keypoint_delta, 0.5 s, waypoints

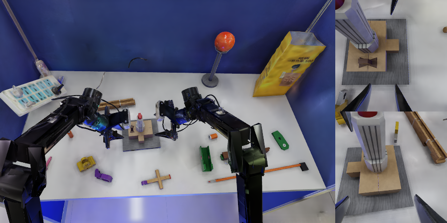R 25 797 450, -79 61 -2, -5 -4 100, 87. L -111 782 399, 58 81 9, 15 0 -99, 28. Camera 853, 7 84 54, 100 -8 0

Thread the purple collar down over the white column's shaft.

R495504512515498472492507479 L542470391364551484389540511
